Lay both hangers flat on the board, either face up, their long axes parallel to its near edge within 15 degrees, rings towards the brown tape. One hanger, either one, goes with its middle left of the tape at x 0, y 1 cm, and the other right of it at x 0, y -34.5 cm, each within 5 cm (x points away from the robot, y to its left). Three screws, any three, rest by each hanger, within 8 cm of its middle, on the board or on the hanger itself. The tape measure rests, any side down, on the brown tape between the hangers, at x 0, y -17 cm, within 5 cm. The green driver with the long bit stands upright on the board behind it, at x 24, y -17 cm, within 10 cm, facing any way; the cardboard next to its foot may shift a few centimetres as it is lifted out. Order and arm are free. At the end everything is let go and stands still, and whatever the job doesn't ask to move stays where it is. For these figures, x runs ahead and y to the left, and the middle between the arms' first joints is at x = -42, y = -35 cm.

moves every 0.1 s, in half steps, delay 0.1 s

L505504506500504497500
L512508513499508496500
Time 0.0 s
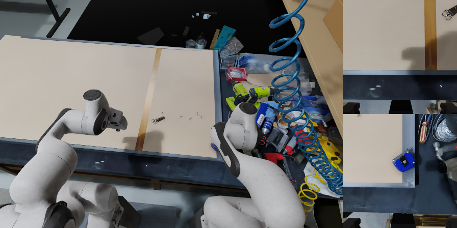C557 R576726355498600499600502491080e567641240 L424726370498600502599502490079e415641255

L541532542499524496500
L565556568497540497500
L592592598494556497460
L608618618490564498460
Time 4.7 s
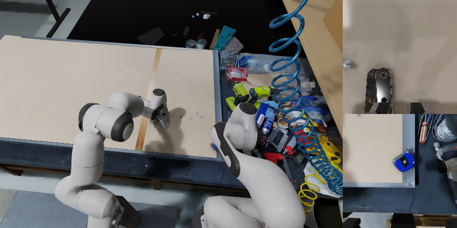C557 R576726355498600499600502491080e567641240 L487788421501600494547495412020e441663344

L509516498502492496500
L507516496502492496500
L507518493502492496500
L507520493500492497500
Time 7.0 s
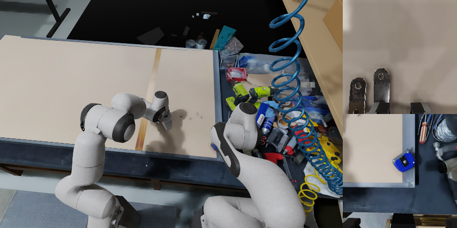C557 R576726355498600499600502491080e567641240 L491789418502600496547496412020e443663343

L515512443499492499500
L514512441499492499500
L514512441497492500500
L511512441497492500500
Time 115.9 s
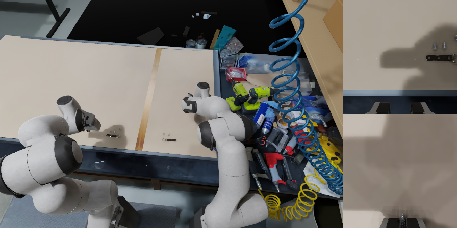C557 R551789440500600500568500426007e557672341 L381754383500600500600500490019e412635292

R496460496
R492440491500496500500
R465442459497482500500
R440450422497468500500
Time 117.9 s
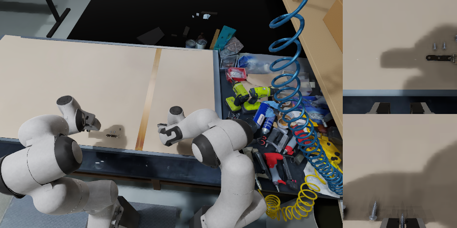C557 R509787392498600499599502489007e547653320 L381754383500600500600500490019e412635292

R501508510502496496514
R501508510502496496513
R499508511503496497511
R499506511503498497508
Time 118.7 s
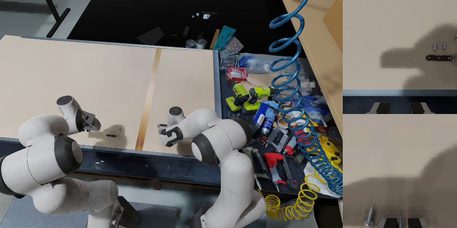C557 R510788394500600500600500491010e547654321 L381754383500600500600500491019e412635292

R496498498500502500508
R496498496499500501508
R499498496499500501508
R500498497500500500508
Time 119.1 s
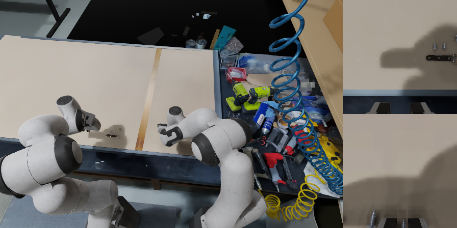C557 R509788394500600500600500491010e547655322 L381754383500600500600500491019e412635292

R503498497499500499508
R501498499499500499508
R501498499499500499508
R501498499499500499508
R501498499499500499508
R501490499499500499508
R501480499500500500508
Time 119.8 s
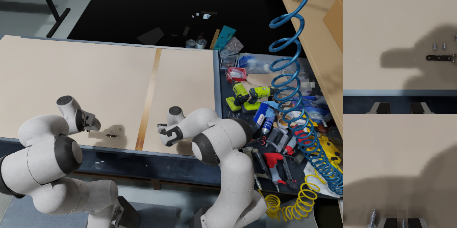C557 R509788394500600500600500491010e547654321 L381754383500600500600500491019e412635292

R509446498500502500508
R516414494500506500508
R556396479500522500540
R594388460501538501540
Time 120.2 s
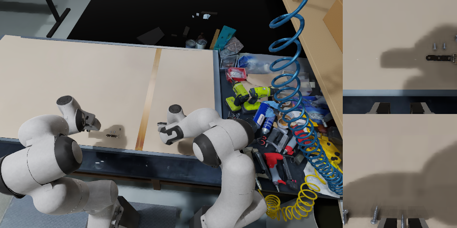C557 R511781395501600499599499488023e550651318 L381754383500600500600500491019e412635292

R639416438501556501540
R667446419500566503536
R678472408498572504529
R677486406500574506514
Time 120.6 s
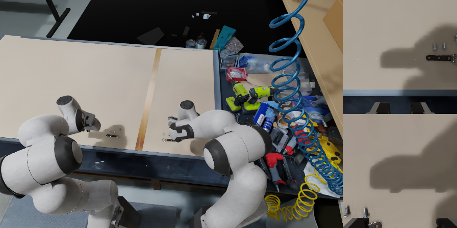C557 R533772389503600499591497460070e557643307 L381754383500600500600500491019e412635292

R673492410504576507508
R668492414505576506508
R654492419505572506508
R642490424507568505508
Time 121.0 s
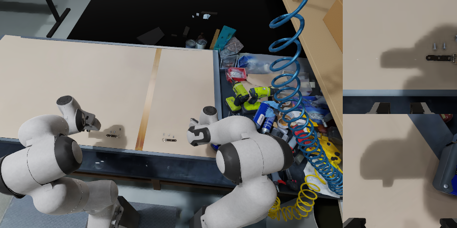C557 R560772379502600497570496428070e565639299 L381754383500600500600500491019e412635292

R600490441508550506508
R563490456507534505508
R525490471507518505508
R502492482506510503508
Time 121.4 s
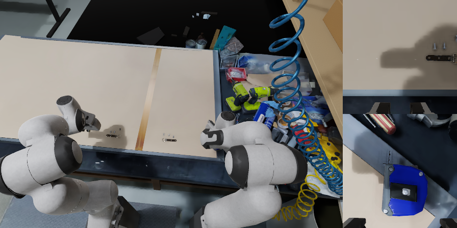C557 R575771373501600497553497415070e570637294 L381754383500600500600500491019e412635292

R495494486506506503508
R495496486506504503508
R495496486506502503508
R494496487506502503508
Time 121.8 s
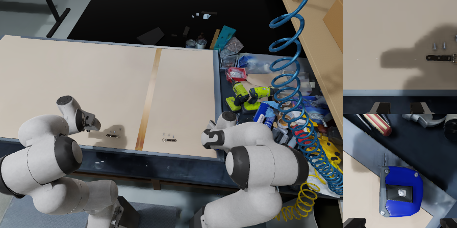C557 R575771372501600497552497414070e570637293 L381754383500600500600500491019e412635292

R495494488506502503508
R495494491504502502508
R496494496503502503508
R499496499501502501508
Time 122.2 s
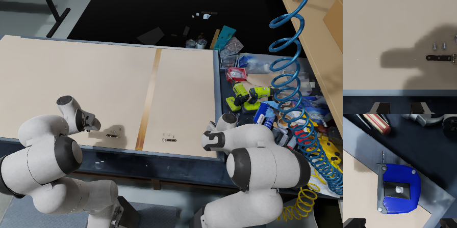C557 R574771371500600500551500414070e570636291 L381754383500600500600500491019e412635292

R499500501501500501508
R500502503500500500508
R500504503500498500508
R500504503500498500508
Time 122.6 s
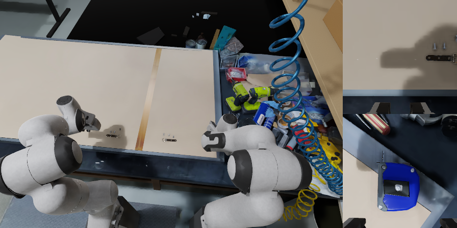C557 R574770371500600501551501414070e571636290 L381754383500600500600500491019e412635292

R500504503500498500508
R500504503500498500508
R500504503499498499508
R501504501497498500508
R501504501497498500508
R501504501497498500508
R501504501497500500508
R501504501497500500508
R501504501500500500508
R500502503500500500508
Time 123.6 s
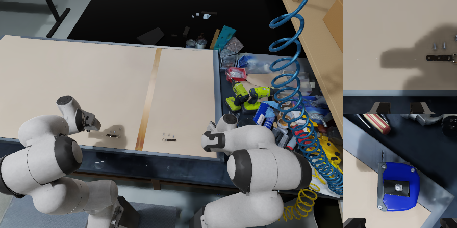C557 R574771371500600500551500414070e570636291 L381754383500600500600500491019e412635292

R501500504500500500508
R500498506500500500508
R500498506500500500508
R500498503500500500508
R500500503500500500508
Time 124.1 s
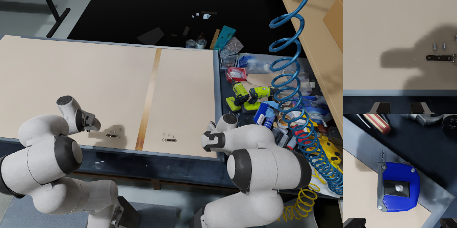C557 R574770371500600500551500414070e570636291 L381754383500600500600500491019e412635292

R500500500500500500508
R500500500500500500508
R508506506500500500508
R516510512500500500508
R529520523500500500508
R540526532500500500508
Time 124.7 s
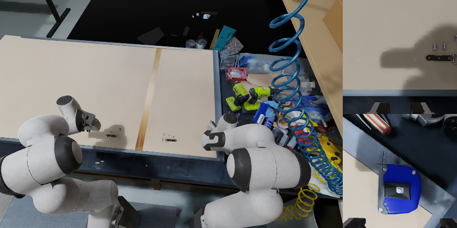C557 R575771372499600500551500414070e570637293 L381754383500600500600500491019e412635292

R542536535501500499508
R539542534500500497508
R529552523500500497508
R519556515501500499508
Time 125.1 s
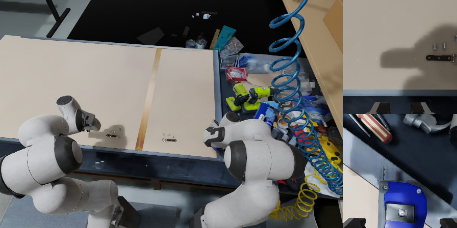C557 R580776376499600499551499414070e570639300 L381754383500600500600500491019e412635292

R512546508501500499508
R507540505501500499508
R504532504503502500508
R503524506504502502508
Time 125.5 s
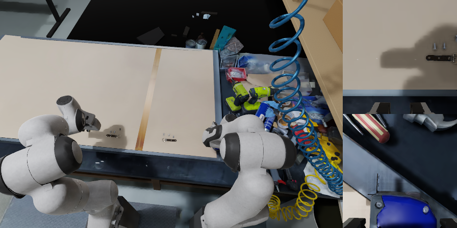C557 R581783376500600498551498414070e569642308 L381754383500600500600500491019e412635292

R503520503504500502508
R504518502503500500508
R504512502503500500508
R503508500503500500508
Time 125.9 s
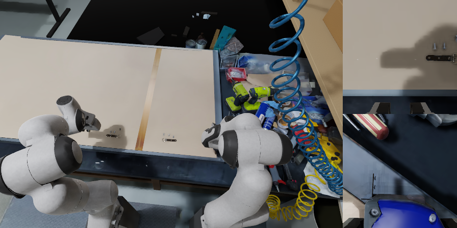C557 R581786376500600498551498414070e568644311 L381754383500600500600500491019e412635292

R503504500503500500508
R503500497504500502507
R503498497506502500507
R503496497
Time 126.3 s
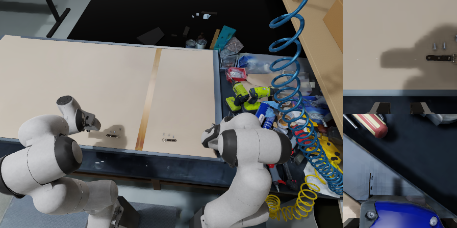C557 R581787376500600498551498414070e568644311 L381754383500600500600500491019e412635292

R502494496
R500494494503502500495
R500492494503502500495
R500490494503502500495
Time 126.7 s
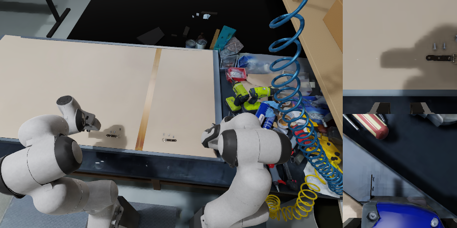C557 R581786376500600499551499414067e568644311 L381754383500600500600500491019e412635292

R500490494503502500491
R500490494503502500491
R500488494503502500491
R500488494503502500495
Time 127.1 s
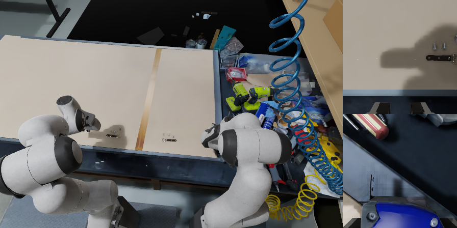C557 R581786376500600499551499414063e568644311 L381754383500600500600500491019e412635292

R500488494503502500495
R500490494503500500495
R500490494503500500506
R500490494
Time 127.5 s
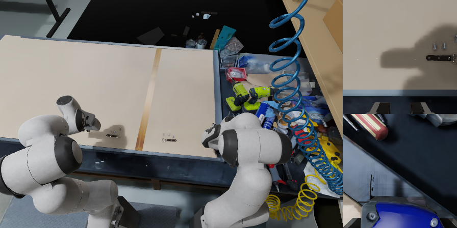C557 R581786376500600499551499414063e569644311 L381754383500600500600500491019e412635292

R499492496
R500494497
hold
hold
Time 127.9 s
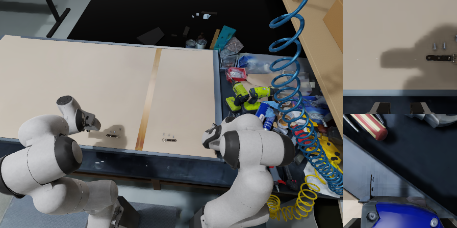C557 R581785376500600500551500414063e569643309 L381754383500600500600500491019e412635292

hold
R501504501
R501504501
R501504501
R501504501
R501504501
R501504501
R501504501
R501504501
R501504501
R501504501
R501504501
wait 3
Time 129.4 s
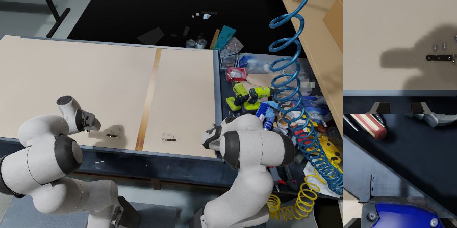C557 R581785375500600500551500414063e569643309 L381754383500600500600500491019e412635292

hold
R500490503
R500482503
R500452503
R500424503
R477416502500498503500
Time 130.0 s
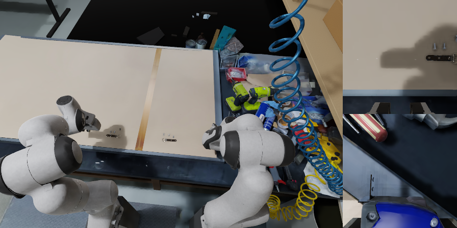C557 R582783376501600500551499414063e569642307 L381754383500600500600500491019e412635292

R453416499500496503500
R398436501498488504500
R354458500497482503500
R316478500497476503500
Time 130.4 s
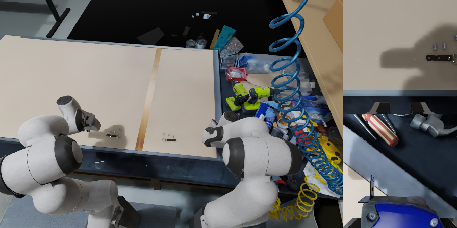C557 R573774379501600501555501416063e568639301 L381754383500600500600500491019e412635292

R299488502496474501500
R299490508496474501500
R304492514496474501500
R308496521496472498500
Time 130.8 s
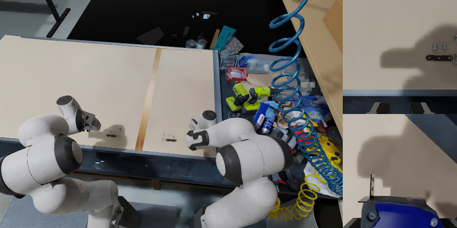C557 R543773379499600502565502424063e562639300 L381754383500600500600500491019e412635292

R311502524496472498500
R309504525494472497500
R306506525494474497500
R305506526494474497500
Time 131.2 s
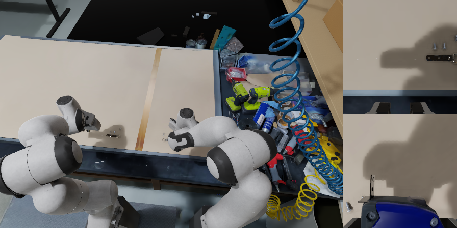C557 R515772382499600502576502435063e554643305 L381754383500600500600500491019e412635292

R305506526494474497500
R302504526494474497500
R302504526494472497500
R305508526494474497500
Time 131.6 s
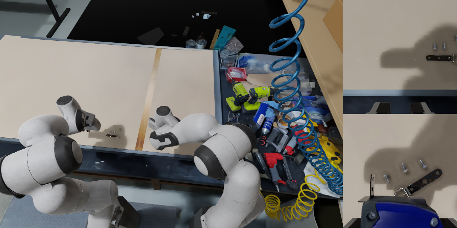C557 R486772385499600501584502445063e543649312 L381754383500600500600500491019e412635292

R308512527497474497500
R347532523497480497500
R382550519497484497500
R430548512496490496500
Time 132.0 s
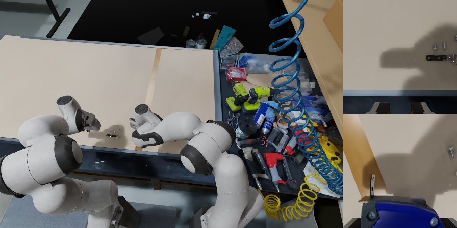C557 R462776387498600501589502455063e534658318 L381754383500600500600500491019e412635292

R461538508496494496500
R480522502
R486506499
R489498497
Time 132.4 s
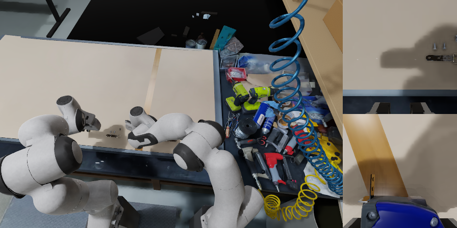C557 R459783389499600500590501456063e529664322 L381754383500600500600500491019e412635292

R489498497
R489498497
R489500497
R489502497
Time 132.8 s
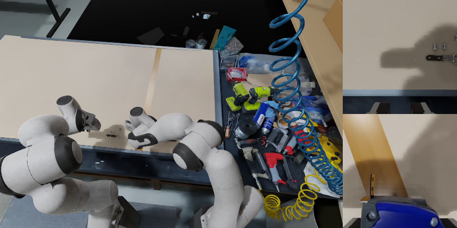C557 R459784389499600500590501456063e529665322 L381754383500600500600500491019e412635292

R487502498
R487500498
R487498498
R486498499
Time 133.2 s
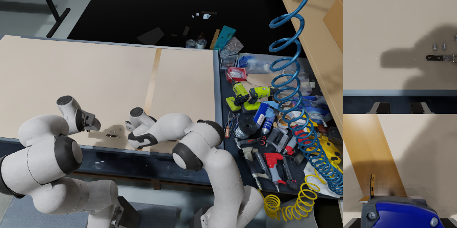C557 R459786388500600499590500456063e529666323 L381754383500600500600500491019e412635292

R486496499
R486494499501498499515
R486494499501498499515
R487492498501498499514
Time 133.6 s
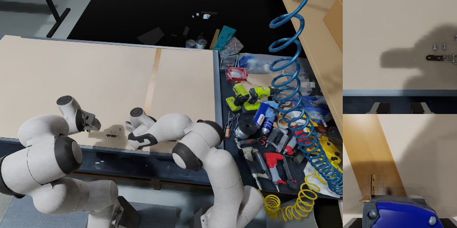C557 R459786389500600499590500457069e528666323 L381754383500600500600500491019e412635292

R489496497501498499509
R495500494499498499509
R499500496499500499509
R500500497499500499509
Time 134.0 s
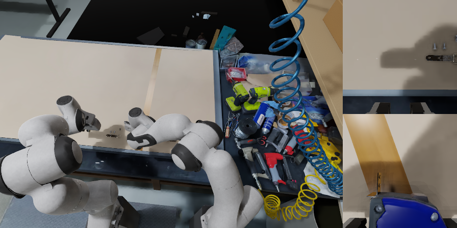C557 R457785388500600500591501458069e528666322 L381754383500600500600500491019e412635292

R501500499499502499509
R501500499497502500509
R501500499497500500509
R501500499499500501509
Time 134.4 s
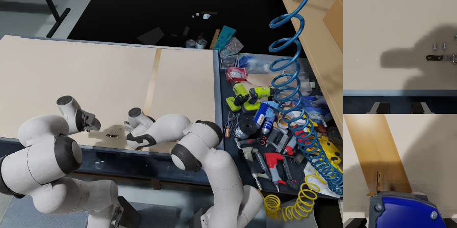C557 R457785388500600500590500457069e527666322 L381754383500600500600500491019e412635292

R500502500499500501509
R500502500499500501509
R500494500499500501509
R500484500499500501509
R500448500499500501509
R501414499499500501509
R521376502499498501509
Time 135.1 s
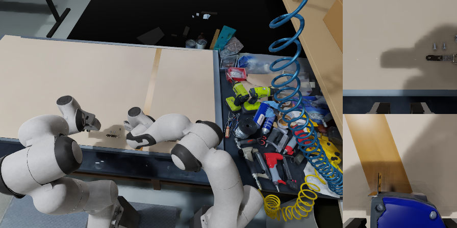C557 R457782389501600500590499457069e529664321 L381754383500600500600500491019e412635292

R539348505500496503509
R591334517501488501509
R637334529501480501509
R680342534501476501509
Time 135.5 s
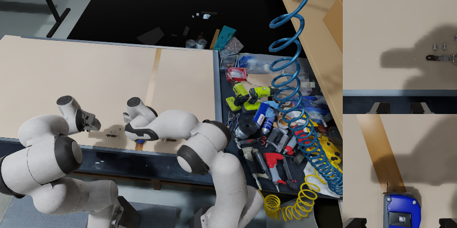C557 R463760395502600502592499460069e536656316 L381754383500600500600500491019e412635292

R701350536501474501509
R705376532501472501509
R700400529501472501509
R693442527501472501509
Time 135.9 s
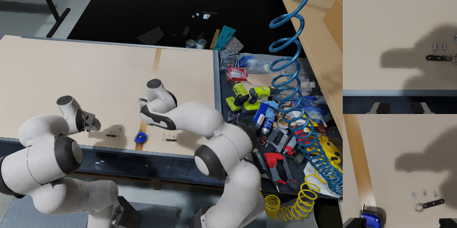C557 R493739405502600504596499472069e549645309 L381754383500600500600500491019e412635292

R687474527503472503509
R684496530503472503509
R681506535504470502509
R679506539507470505509
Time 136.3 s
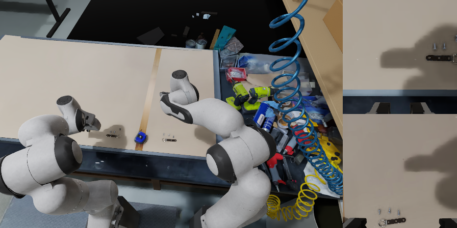C557 R522735413503600505599498484069e558642305 L381754383500600500600500491019e412635292

R675504541507470505509
R675500541508472506509
R675500543508472506509
R673502548510472505509
